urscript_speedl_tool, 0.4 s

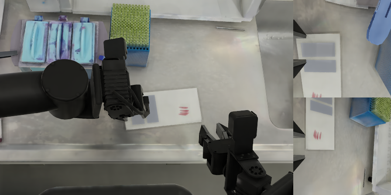R 212 757 193, -11 70 70, 99 2 13, 30. L 32 800 246, 22 98 3, 97 -22 13, 38. Camera 850, 7 94 34, 100 -8 0

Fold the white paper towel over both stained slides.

speedl(in_tool([0.017, -0.003, 0.051, 0.00, -0.42, 0.00]), a=5) # right
rq_move(183) # right
speedl(in_tool([-0.002, -0.112, -0.081, -0.05, 0.15, 0.03]), a=5) # left
rq_move(166) # left
